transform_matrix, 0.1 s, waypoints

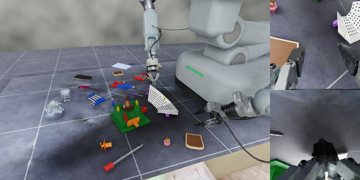R 196 -178 42, 9 49 -86, -98 18 0, 0. L 173 237 86, 47 -63 -62, -45 -78 44, 54. Camera 642 747 584, -28 -83 -48, -95 31 0
right matrix: -0.160 -0.983 0.091 0.196 -0.849 0.184 0.494 -0.178 -0.503 0.002 -0.864 0.042; gripper: 0.000
left matrix: 0.758 -0.449 0.473 0.173 -0.068 -0.776 -0.627 0.237 0.649 0.443 -0.618 0.086; gripper: 0.054

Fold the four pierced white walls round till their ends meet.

right matrix: -0.160 -0.983 0.095 0.196 -0.847 0.186 0.499 -0.179 -0.507 0.000 -0.862 0.042
left matrix: 0.851 -0.376 0.366 0.182 0.021 -0.672 -0.740 0.200 0.525 0.638 -0.564 0.087; gripper: 0.019
